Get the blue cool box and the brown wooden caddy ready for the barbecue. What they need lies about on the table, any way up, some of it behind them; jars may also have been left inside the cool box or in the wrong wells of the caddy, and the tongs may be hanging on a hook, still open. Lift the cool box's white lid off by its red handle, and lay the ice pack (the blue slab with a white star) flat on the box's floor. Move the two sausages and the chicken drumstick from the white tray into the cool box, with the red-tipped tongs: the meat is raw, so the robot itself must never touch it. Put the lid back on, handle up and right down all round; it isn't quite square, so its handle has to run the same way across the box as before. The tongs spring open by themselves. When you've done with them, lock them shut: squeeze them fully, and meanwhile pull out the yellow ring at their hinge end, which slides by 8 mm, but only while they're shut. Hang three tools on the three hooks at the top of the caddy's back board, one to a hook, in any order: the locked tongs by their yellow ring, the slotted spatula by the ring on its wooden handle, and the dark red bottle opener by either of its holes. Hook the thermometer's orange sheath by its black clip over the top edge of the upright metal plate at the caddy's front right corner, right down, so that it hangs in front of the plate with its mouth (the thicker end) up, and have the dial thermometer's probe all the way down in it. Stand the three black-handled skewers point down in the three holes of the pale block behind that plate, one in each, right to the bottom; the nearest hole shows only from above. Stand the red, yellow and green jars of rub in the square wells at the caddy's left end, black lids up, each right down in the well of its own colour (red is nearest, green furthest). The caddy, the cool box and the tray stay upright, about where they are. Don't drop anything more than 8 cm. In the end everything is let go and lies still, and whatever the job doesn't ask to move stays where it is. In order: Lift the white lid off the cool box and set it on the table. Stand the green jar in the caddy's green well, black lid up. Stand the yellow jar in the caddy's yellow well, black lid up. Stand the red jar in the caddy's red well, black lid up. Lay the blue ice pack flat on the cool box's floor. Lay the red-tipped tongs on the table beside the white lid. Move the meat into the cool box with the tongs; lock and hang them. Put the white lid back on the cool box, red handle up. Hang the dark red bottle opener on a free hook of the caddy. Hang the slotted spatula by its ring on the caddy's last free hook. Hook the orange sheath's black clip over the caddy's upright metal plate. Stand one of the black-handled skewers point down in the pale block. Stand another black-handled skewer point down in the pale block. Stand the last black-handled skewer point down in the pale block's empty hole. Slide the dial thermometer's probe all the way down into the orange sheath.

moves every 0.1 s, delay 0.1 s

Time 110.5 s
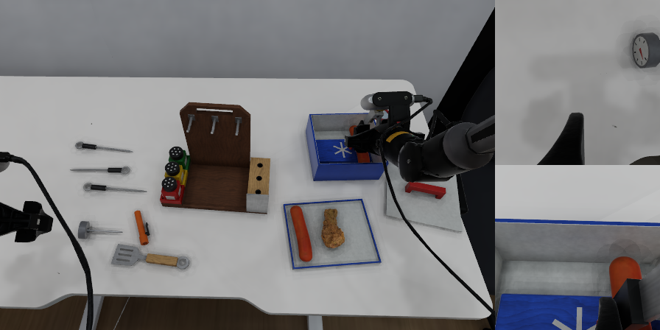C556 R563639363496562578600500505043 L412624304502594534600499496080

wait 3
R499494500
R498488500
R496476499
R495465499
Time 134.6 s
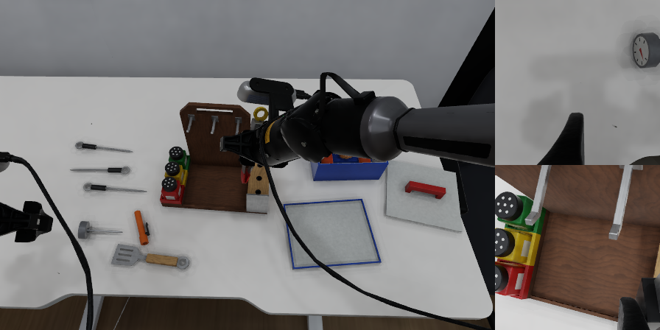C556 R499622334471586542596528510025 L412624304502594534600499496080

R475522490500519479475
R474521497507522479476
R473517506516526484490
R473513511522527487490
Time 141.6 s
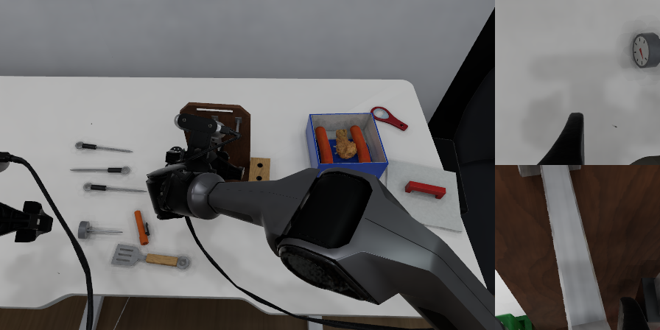C556 R484642350520564574596501473025 L412624304502594534600499496080

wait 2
R500501499500500500518
R500501499500500500518
R500501500500500500513
R502491507
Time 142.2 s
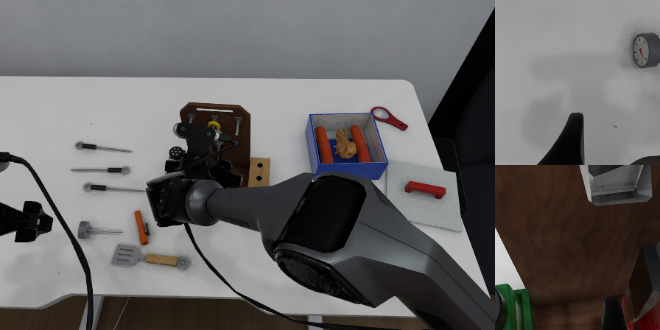C556 R483647347520566572597499475040 L412624304502594534600499496080

R501480512504502502500
R501481511504501502500
R499475502503501502500
R498472492502501501500
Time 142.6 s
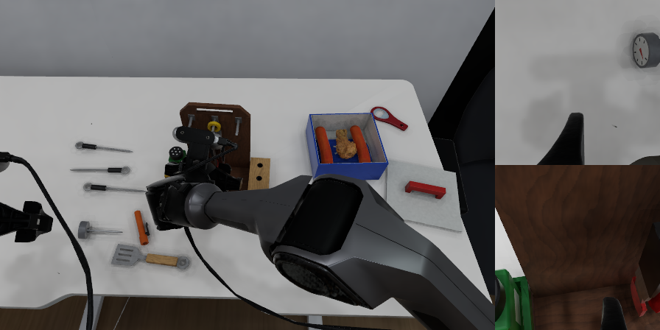C556 R483646347519566572597499475041 L412624304502594534600499496080

R512471482497501499500
R527472475491500496500
R550486479484500494500
R566499486479500493500
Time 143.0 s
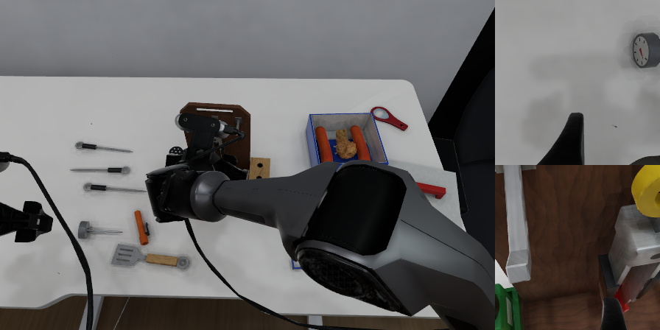C556 R487636343520569570597498474041 L412624304502594534600499496080

R577509495477500494500
R581513499476501495500
R578512499476501498500
R576510497476501500500
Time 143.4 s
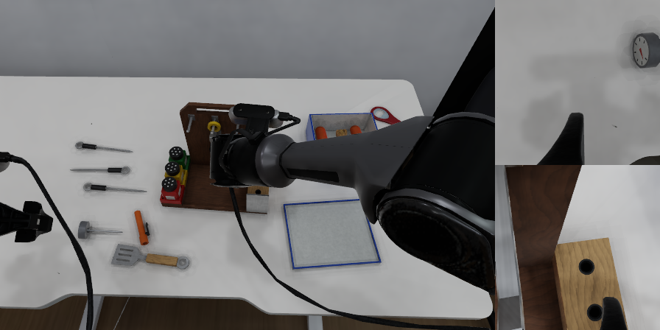C556 R513636340527582550595485474041 L412624304502594534600499496080

R575508495478500503540
R575507495479500505540
R574505496483500508536
R574504497485500510517
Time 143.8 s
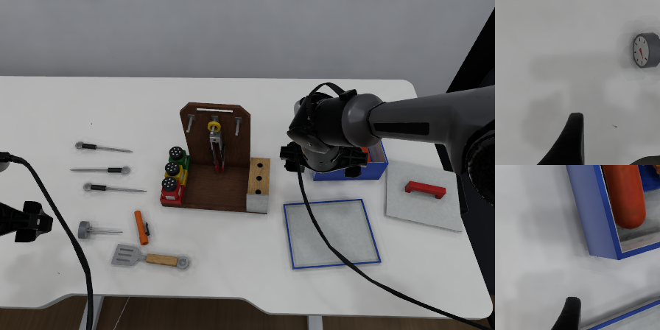C556 R540638338525593526595481476081 L412624304502594534600499496080

R573502499490499511506
R573501500493499511500
R573500499497499510500
R573500498499499510500
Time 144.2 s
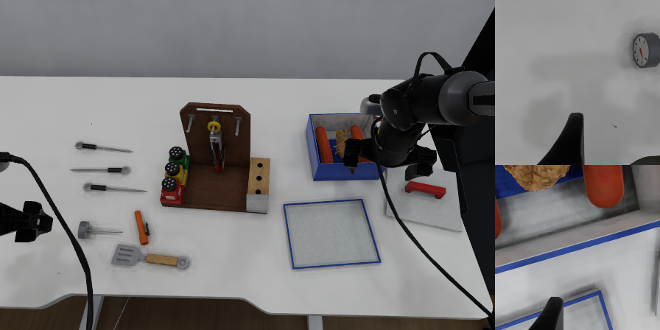C556 R567638337515598513596489476092 L412624304502594534600499496080

R567501497502499508500
R562502496504500506500
R540511499505500504500
R523518502504499502500
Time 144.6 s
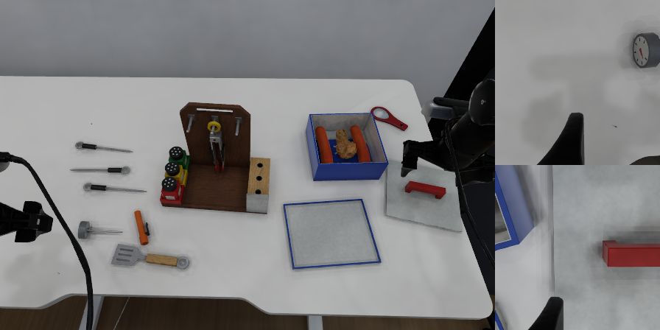C556 R589639335506599514597498475092 L412624304502594534600499496080

R508516503503499501500
R501512501
R499508500
R500506500
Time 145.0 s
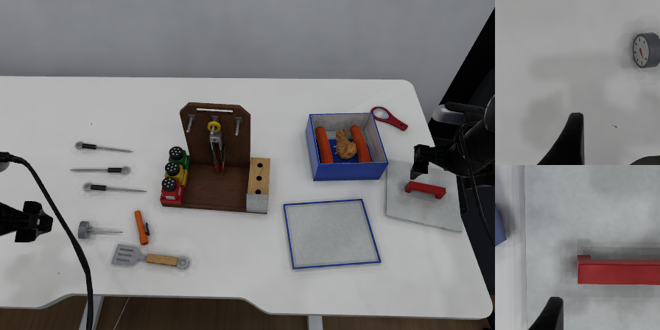C556 R593642335505598517597499477092 L412624304502594534600499496080

R500506499
R500506499
R499505499
R499503500
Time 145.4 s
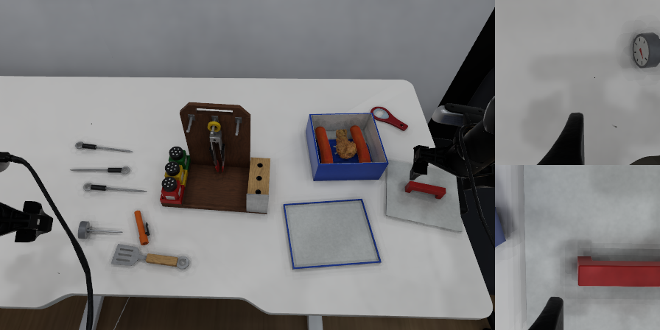C556 R593642335505598517597500476092 L412624304502594534600499496080

hold
hold
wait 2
R499513502
R498526504
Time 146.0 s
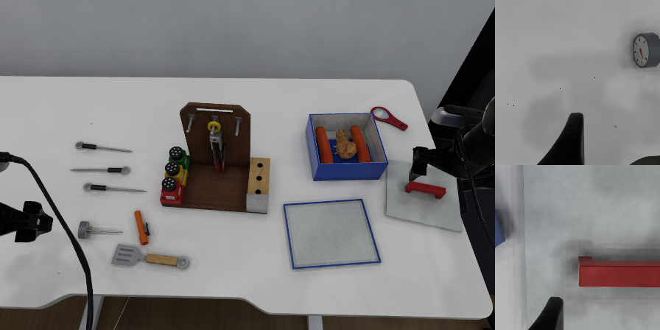C556 R593643335504598517597500476092 L412624304502594534600499496080

R498532505
R498531505
R499524505
R499518505
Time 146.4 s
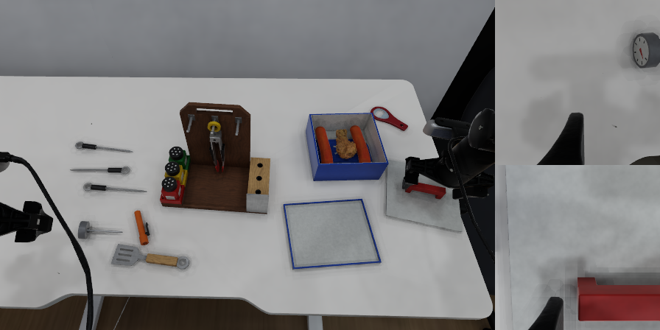C556 R593654336504599516597500475092 L412624304502594534600499496080

R498509505
R498502506
R498499506
R499498505
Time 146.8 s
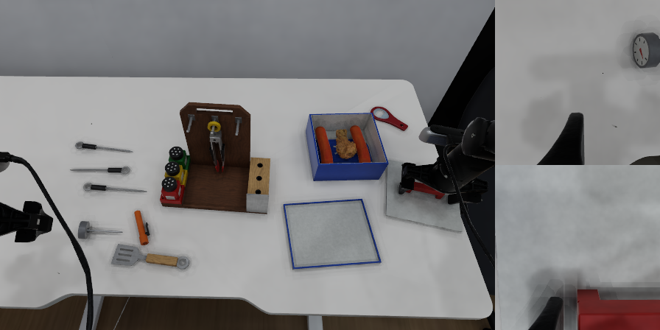C556 R593657336504599516597500475092 L412624304502594534600499496080

R498498504
R498498504
R498498504500499500460
R499499503500499500460
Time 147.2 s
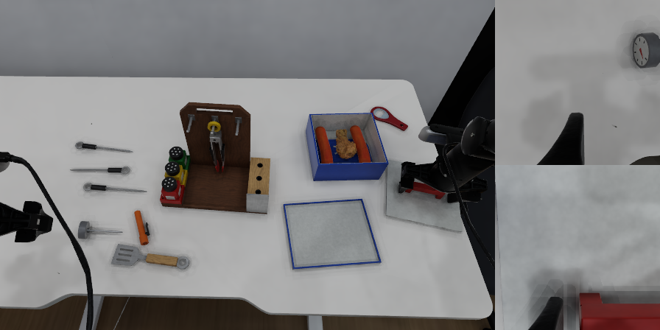C556 R593657337504599517597500475084 L412624304502594534600499496080

R500499501499500500460
R500500498499500500460
R500500498499500500460
R500500498499500500460
